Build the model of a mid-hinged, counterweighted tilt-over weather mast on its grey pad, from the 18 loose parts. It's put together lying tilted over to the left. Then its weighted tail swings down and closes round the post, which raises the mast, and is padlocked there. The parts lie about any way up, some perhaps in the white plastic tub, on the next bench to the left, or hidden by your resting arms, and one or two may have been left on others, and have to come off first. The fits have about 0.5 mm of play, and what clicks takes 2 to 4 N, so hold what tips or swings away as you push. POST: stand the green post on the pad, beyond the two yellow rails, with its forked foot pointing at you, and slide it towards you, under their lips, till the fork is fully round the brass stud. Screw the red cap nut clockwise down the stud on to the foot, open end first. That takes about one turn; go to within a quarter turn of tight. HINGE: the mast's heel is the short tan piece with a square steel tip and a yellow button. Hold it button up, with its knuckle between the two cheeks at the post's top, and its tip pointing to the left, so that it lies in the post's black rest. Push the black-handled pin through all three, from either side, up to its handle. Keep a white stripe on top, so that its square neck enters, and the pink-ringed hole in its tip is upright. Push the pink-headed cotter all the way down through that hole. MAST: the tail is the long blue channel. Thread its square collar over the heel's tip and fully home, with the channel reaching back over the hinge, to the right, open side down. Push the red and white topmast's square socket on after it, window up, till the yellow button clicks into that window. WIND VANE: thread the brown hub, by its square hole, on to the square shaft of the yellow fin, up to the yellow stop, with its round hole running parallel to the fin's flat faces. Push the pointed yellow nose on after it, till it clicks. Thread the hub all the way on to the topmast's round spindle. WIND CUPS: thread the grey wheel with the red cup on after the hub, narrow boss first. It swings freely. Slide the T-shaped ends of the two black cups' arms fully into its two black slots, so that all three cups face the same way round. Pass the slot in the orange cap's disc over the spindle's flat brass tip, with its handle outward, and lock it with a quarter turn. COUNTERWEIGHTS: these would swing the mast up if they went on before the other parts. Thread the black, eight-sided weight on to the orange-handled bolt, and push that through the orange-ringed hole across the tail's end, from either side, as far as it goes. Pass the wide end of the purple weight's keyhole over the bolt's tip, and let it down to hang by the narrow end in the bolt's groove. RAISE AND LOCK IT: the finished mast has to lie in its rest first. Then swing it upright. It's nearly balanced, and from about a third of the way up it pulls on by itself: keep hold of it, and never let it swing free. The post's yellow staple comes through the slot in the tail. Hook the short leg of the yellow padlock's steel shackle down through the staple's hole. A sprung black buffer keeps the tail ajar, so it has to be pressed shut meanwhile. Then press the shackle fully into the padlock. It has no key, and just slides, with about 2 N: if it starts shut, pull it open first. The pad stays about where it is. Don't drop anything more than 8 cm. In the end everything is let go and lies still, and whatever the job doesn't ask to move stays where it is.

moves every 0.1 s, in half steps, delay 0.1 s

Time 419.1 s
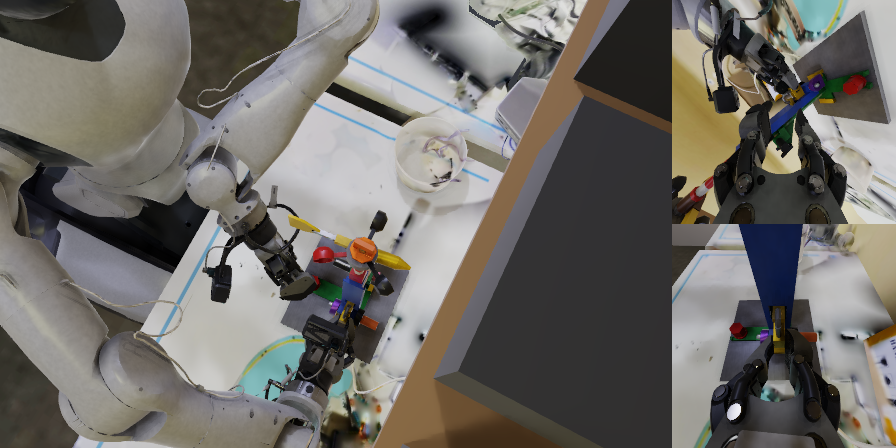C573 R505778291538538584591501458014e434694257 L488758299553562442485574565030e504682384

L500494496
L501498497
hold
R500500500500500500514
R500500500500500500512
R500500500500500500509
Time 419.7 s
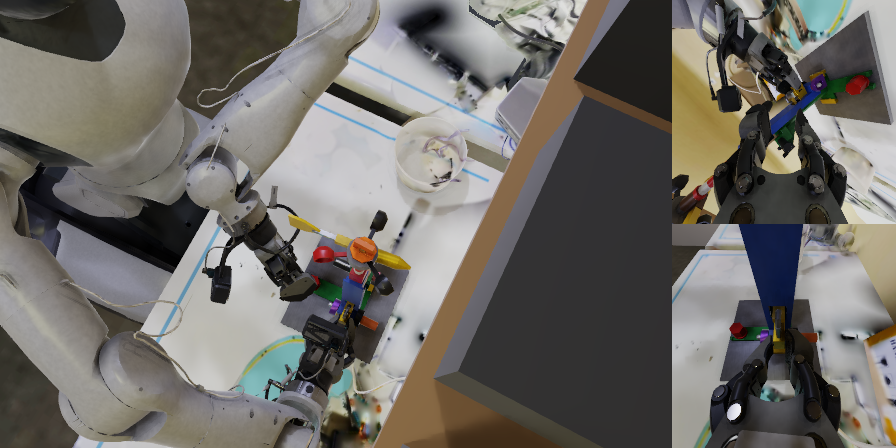C573 R505778291538538584591501458020e434694257 L488757299553561441485575564030e504681384

hold
hold
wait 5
R490492480
R483484462
R478478444
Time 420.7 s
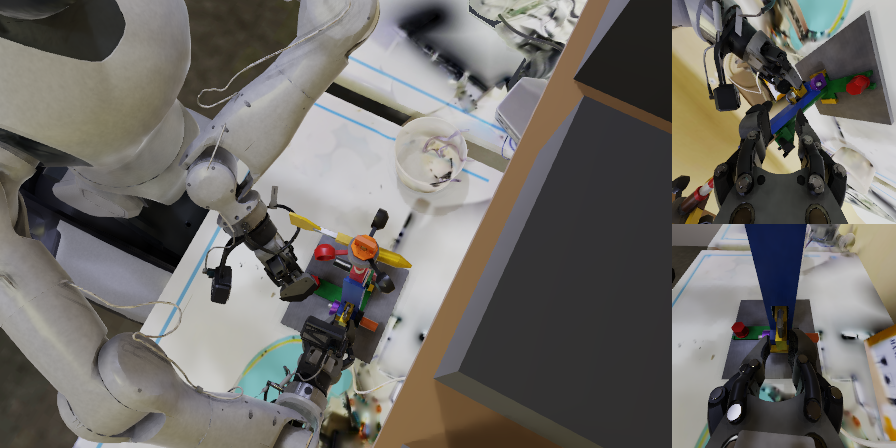C573 R504777289538538585591501459024e433694257 L488757299553561441485575564030e504681384

R477476442
R475474446
R477476455
R480480465
R484484472
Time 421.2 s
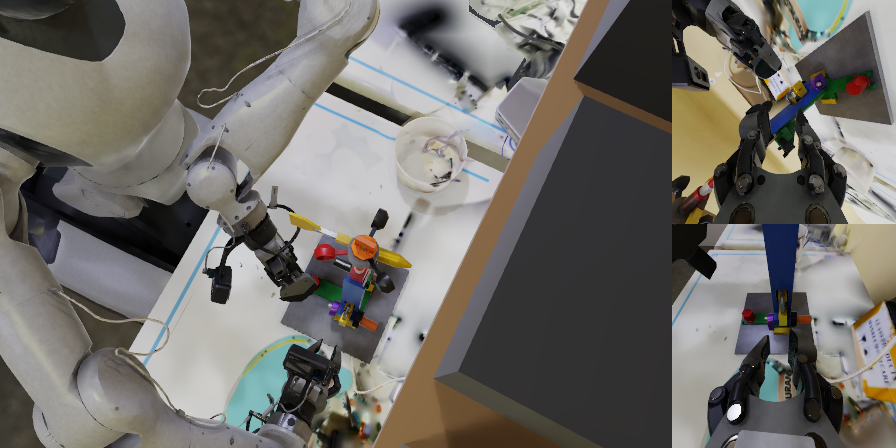C573 R498772278538538584591501459024e429689252 L488757299553561441485575564030e504681384

R486486478
R488488481
R490490485
R491492487
R492492488
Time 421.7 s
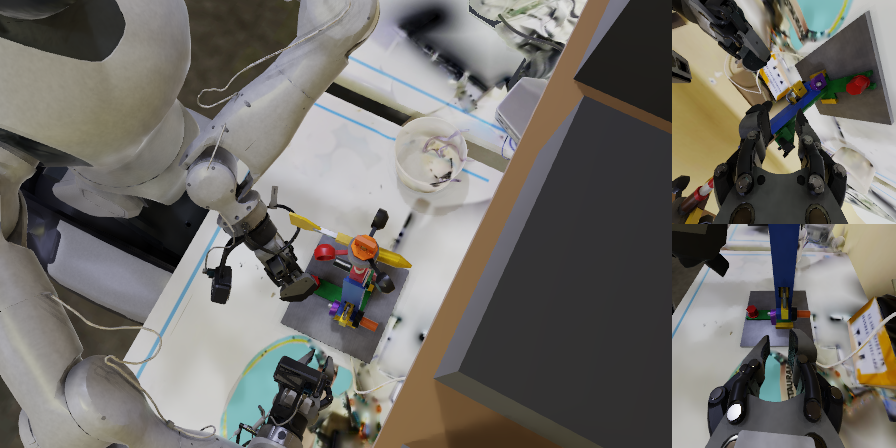C573 R495769273538538584591501459024e427687250 L488757299553561441485575564030e504681384

R492492488
R492492488
R495494491
R497498495
hold
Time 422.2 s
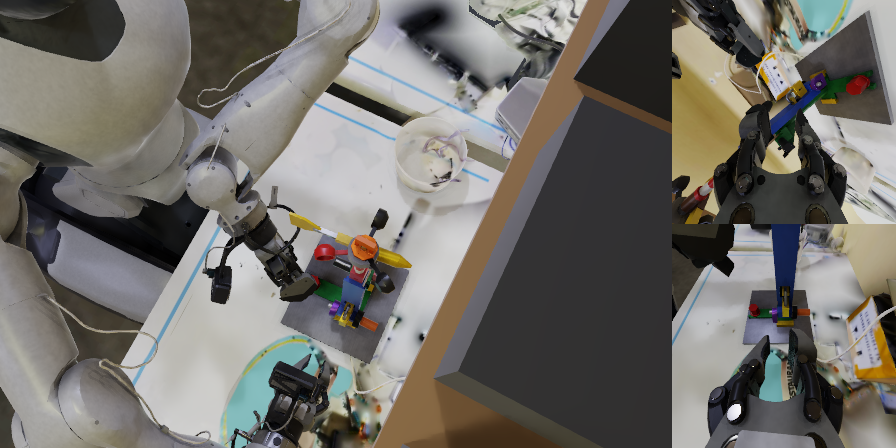C573 R494768272538538584591501458024e426686249 L488757299553561441485575564030e504681384

hold
hold
hold
hold
hold
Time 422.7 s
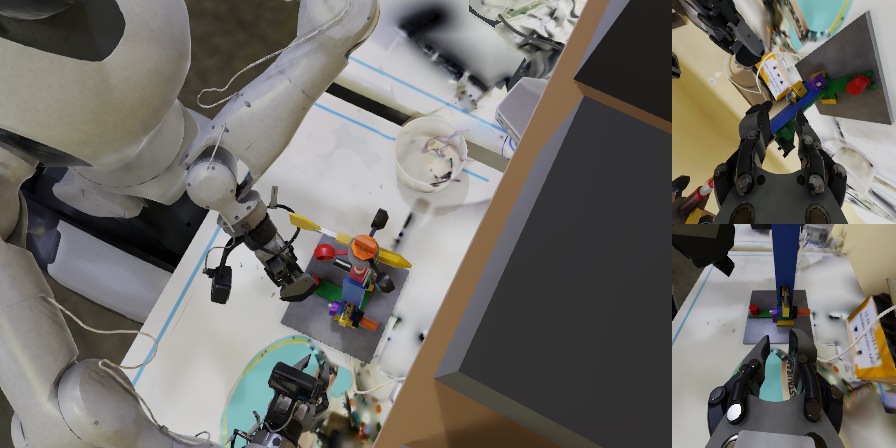C573 R494768271538538584591501458024e425686249 L488757299553561441485575564030e504681384

hold
hold
hold
hold
hold
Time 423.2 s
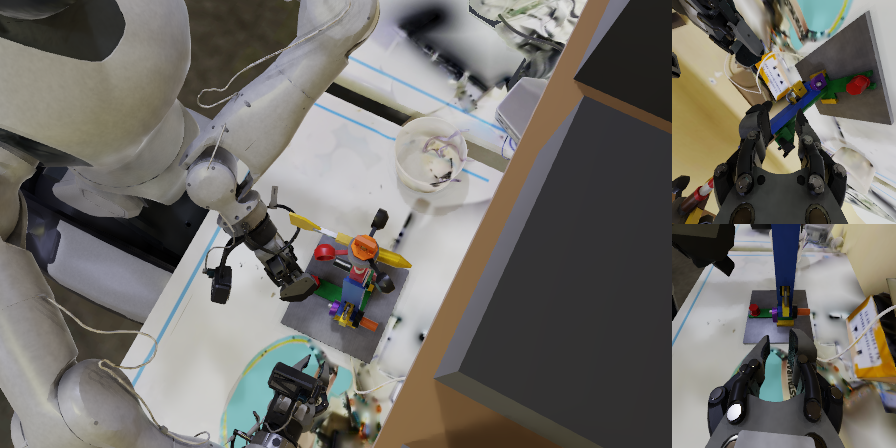C573 R494768271538538584591501458024e425686249 L488757299553561441485575564030e504681384

hold
hold
hold
hold
hold
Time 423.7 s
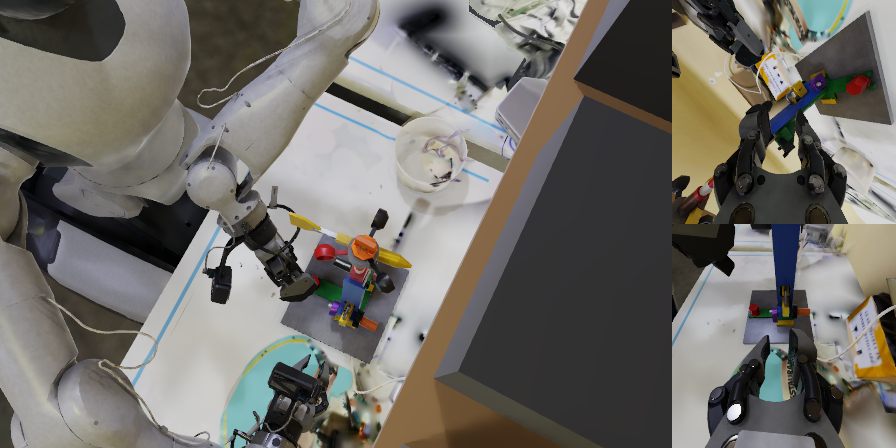C573 R494768271538538584591501458024e425686249 L488757299553561441485575564030e504681384

done
